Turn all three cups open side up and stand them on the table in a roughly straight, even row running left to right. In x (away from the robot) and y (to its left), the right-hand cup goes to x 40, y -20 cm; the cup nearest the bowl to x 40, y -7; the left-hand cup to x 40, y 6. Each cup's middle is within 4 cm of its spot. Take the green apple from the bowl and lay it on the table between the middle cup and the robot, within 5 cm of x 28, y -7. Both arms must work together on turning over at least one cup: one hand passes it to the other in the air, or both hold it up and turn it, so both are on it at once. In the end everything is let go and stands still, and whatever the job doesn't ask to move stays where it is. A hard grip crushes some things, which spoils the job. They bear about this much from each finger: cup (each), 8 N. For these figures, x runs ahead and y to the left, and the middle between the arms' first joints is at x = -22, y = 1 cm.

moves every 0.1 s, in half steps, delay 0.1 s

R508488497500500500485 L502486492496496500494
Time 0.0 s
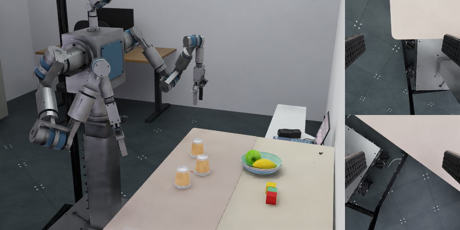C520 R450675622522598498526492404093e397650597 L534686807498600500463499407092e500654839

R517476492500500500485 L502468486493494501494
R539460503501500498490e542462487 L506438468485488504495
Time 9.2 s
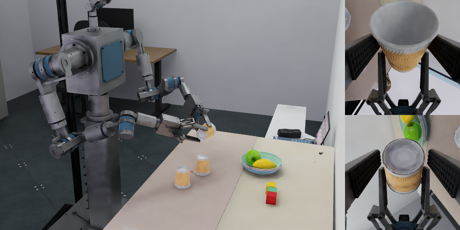C520 R533675672588536531456586525068e388680665 L536675677530540413543413475063e476671819

R477490493 L518504528504502495500
R471488491498500499500 L531510546518508480500e549478541
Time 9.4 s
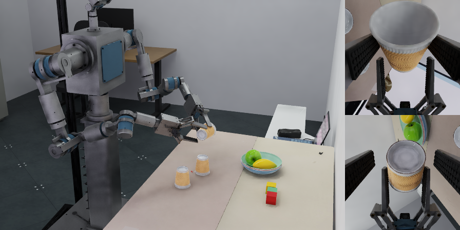C520 R531674671588536531456586525076e387680664 L538676680530541414542413473063e479670822

R468488489 L542516562531512466500
R466490488483490499500 L546518566543514456500
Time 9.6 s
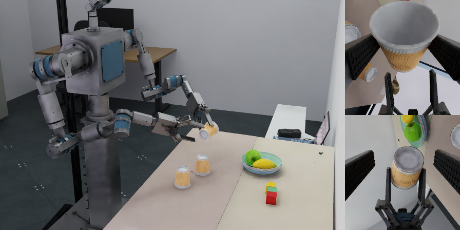C520 R528673670588536530457587524076e385680663 L541677685531545416532412465063e483668825

R463490489469480496500 L548518567550518451500
R464500492454472494500 L549520565551520449500
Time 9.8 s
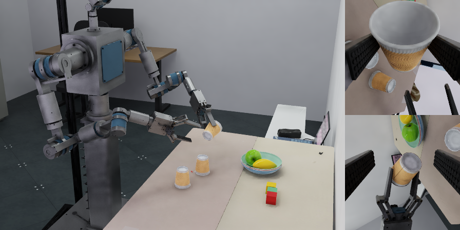C520 R523671668586538532456589511076e383680657 L547680693536555425509418444063e493662829

R467512495443468495500 L545528563552518447500e532472508
R476524500438466495500 L541542555550518446500e505496494
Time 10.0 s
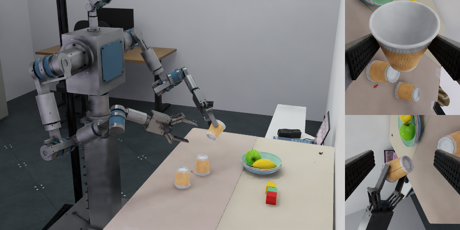C520 R520672668584542534458590492076e383680651 L551682699541560431493427432063e497658830

R485532508439464493500 L533554547549520448500
R493536510441466494500 L522568533551520449500
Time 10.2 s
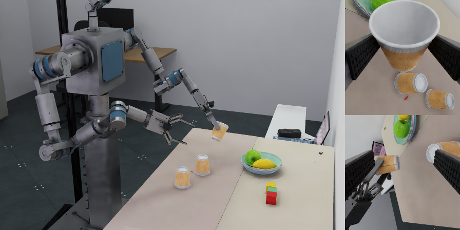C520 R518675669581548534463586465076e385679643 L555687704549563440474445421063e497658830

R498536510441466494500 L517574521552518447500e468528469
R501534512441464494500 L506574510545516452500e446546464
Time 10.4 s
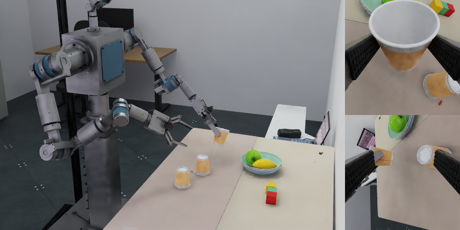C520 R518679671577554533472576442076e387678638 L558695708558564449459469415063e497658829

R501536512441464494500 L497578501536514462500
R504534511441466494500 L498562499524508478500
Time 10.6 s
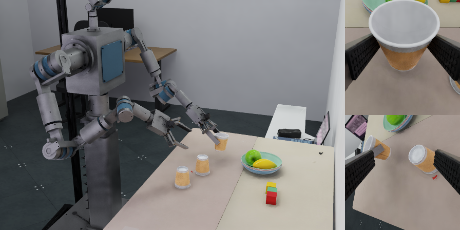C520 R518683672574560531483561422076e390676633 L558703708565561455450490414063e492662825

R506534510439466493500 L500540500509504491500e456530486
R508534511441466494500 L501526498e448536493
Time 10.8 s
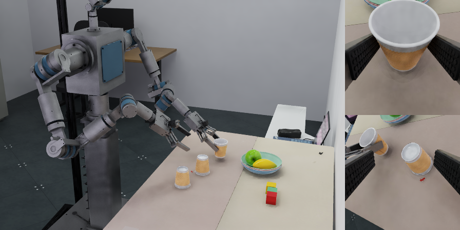C520 R518688674571566525500536407076e395673629 L558709709569559458447501415063e488665824

R508534511443466495500 L496526500
R515530509456474495500 L498516499
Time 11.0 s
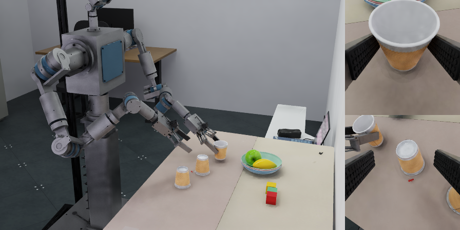C520 R519691675570569520510519402076e398672627 L558712709569559458447501415063e484668824

R522528506470482497500 L500510500e464520487
R521524508486490498500 Le452526484
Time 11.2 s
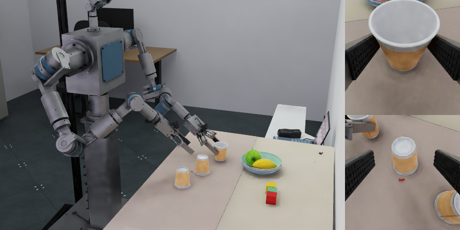C520 R521695675569570516518504402076e400671626 L558713709569559458447501415063e482669823

R520518505 L496502498
R510512502
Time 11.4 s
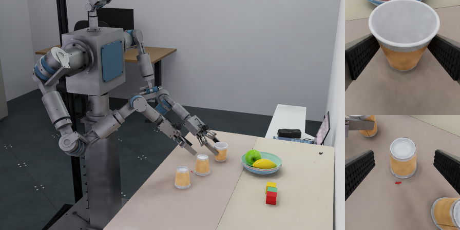C520 R524697675570570515521500402076e402670626 L558714709569559458447501415063e478671822

Le490504493
Le489504495
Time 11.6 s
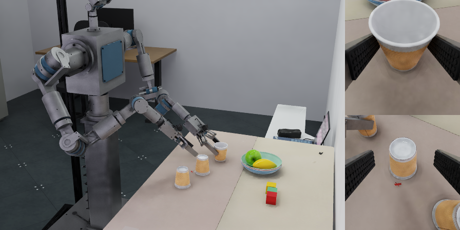C520 R524697675570570515521500402076e402670626 L558714709569559458447501415063e477671822

hold
hold
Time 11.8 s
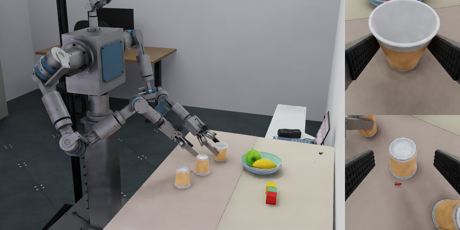C520 R524697675570570515521500402076e402670626 L558714709569559458447501415063e477672822

hold
R507508503 L499500502500500500523
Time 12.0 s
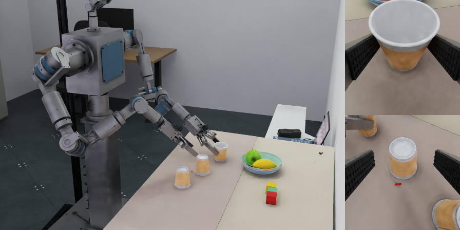C520 R524698675570570515521500402076e402670627 L558714709569559458447501415063e477672822

R517518506 L499498502500500500523
R529532509 L490492506500500500515e464516492
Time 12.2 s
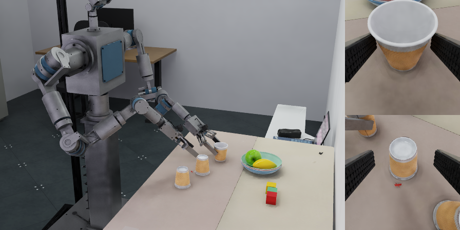C520 R525699676570570515521500402076e402671627 L558714709569559458447501415076e476672822

R539542512 L479484512e452522493
R533534509 L473476514
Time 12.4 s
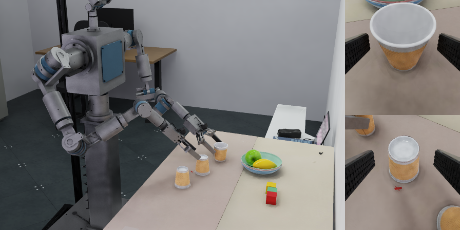C520 R529703677570570515521500402076e403671629 L556712709569559457446501416084e473674821

R523522507 L475468515
R516514503 L483462512
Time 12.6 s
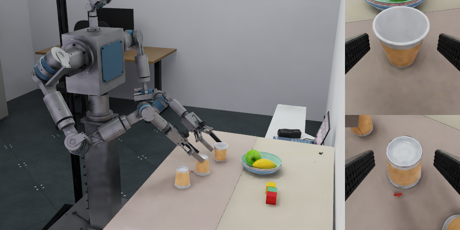C520 R532707677570570515521500402076e404671630 L554709711569559457447500415084e470675821

R512510503 L489460508e479506483
R507508503 L496458505e480504477
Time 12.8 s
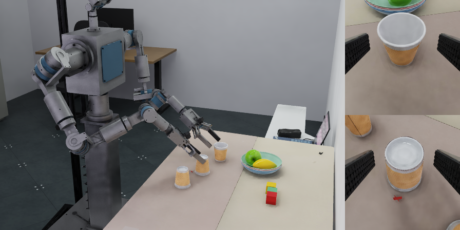C520 R533708678570570515521501402076e405671631 L552705712569559457447501415084e469675821

R504506502 L496456500
R503502499500500500476 L498456499499498502500
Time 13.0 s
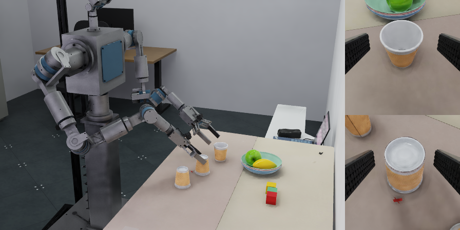C520 R534709678570570515521501402076e405671631 L551700712569559457447501415084e467676819

R503502499500500500476 L500454500498498504500
R502502501499500502486 L493458497483494516500
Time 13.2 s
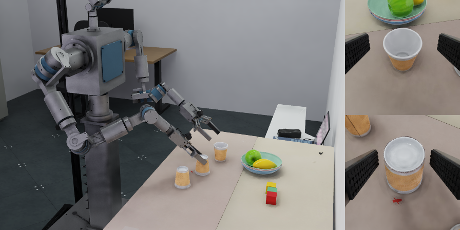C520 R534709678570570515521500402061e406671631 L551696712568559458447500415084e468675817

L484460492470488530500
R500486500 L476464489460484543500
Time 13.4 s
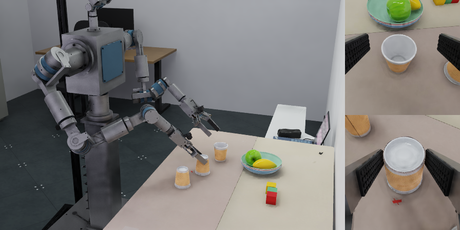C520 R535709678569571515521500402054e406671632 L550690711563562454452485414084e467674814

R500474500501502498500 L471464486450482549500e502498496
R500464500515510501500 L469466485449480551500e507498508
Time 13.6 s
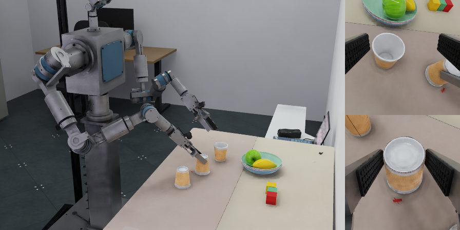C520 R534707678570570515520500402055e407670632 L546686709554564446464459416084e467674813

R500460500527516504500 L471468486452482550500
R502458501544526505500 L473466487449482551500
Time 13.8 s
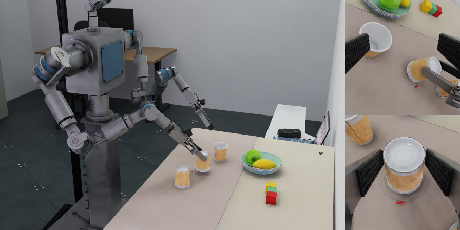C520 R535703678570570516516507401055e407671632 L545683709549564440476444421084e466674813

R501458503559534506500 L469466485448480553500e482510514
R499458502561536507500 L469468485448480553500e485510526
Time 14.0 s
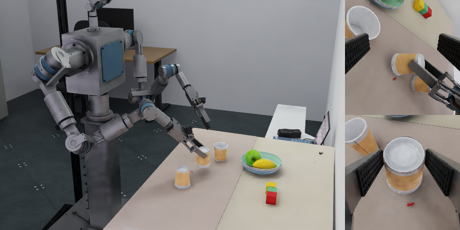C520 R535697678571566523500533405055e405672634 L540678706539558429501422437084e463675813

R497458501561536507500 L471466486450482549500
R496458498564538506500 L471468486455484548500
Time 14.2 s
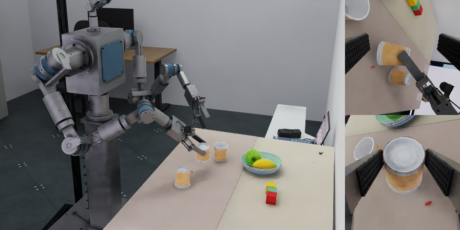C520 R535694678573563527490549413055e403673637 L538676706535553423516416449084e460676814

R495460497563538508500 L470468484460486543500e464512512
R494460495563536508500 L472468480474490527500e486508520
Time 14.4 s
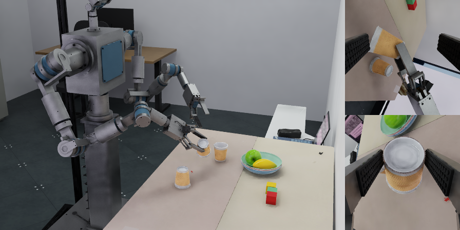C520 R534688677576557531473572435055e398676642 L535671703531543415539413470084e455678814

R492460494562536505500 L474474479489496510500
R489462490562536505500 L488486470494498504500
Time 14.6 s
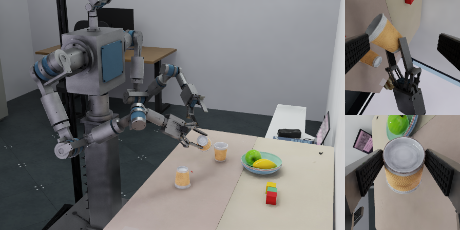C520 R534685677579552533466581453055e396677646 L532669702530542414542414473084e454678815

R486464487563536508500 L497498463e526496510
R489464486561536507500 L503506466e544496525
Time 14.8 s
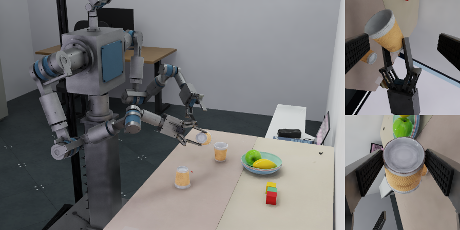C520 R532679675583544533458590486055e391679654 L531667696530540413544414476084e455678815

R493464486559534506500 L511512472
R508484497542524504500 L507506486
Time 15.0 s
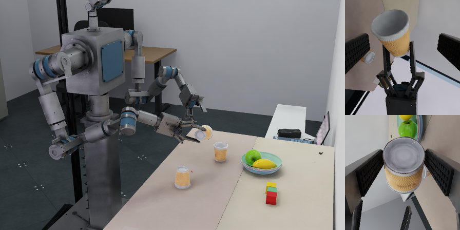C520 R531676674586540532456590506055e389680659 L532669694530540413544414475084e458677816

R523504508523514502500 Le533498529
R516504508511506501500 Le532498531
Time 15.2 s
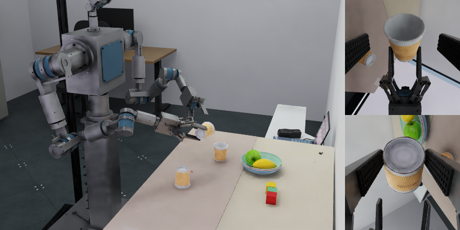C520 R534675674588536530457587523055e388680666 L532669693530540413544414476084e460677818

R505500504
hold
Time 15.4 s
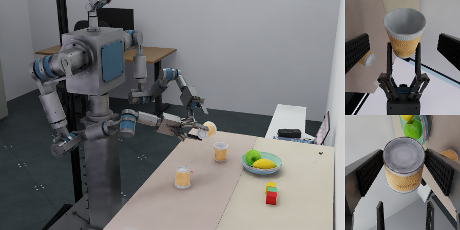C520 R534675675589536530457587525055e388679667 L533670693531540414544414475084e462677820

hold
hold
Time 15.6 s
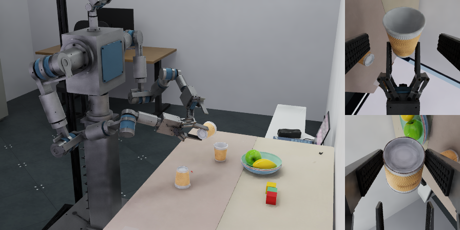C520 R534675675589536530457587525055e388679667 L533669693530540414543413475084e462677819

hold
L503504488
L507508477
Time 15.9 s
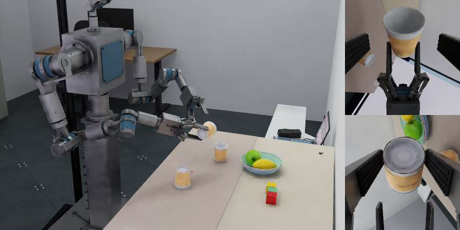C520 R534675675589536529457587525055e388679667 L533670693530540414543413475084e462677819

L512516459e533488496
L518520447e543484494
